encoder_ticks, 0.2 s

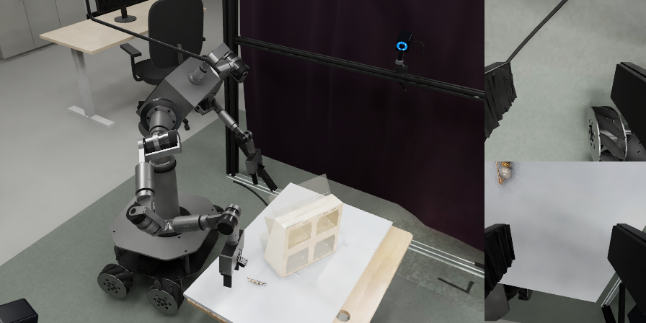R joints 146 -16 -76 -73 65 113 1, 635 -614 82, -3 0 -100, 5 -100 0, 72. L joints 70 101 -101 -80 12 43 -17, 392 444 -294, 21 -1 -98, -2 -100 0, 72. Base. Camera 1048 -1646 1326, -28 78 -56, 94 34 0
3712,1869,1189,1215,2791,3332,2059,72,2846,3195,901,1139,2179,2540,1852,72,0,0,2048

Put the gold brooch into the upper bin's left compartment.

3712,1869,1189,1215,2792,3332,2059,72,2846,3195,901,1139,2179,2540,1852,72,10,1,2060
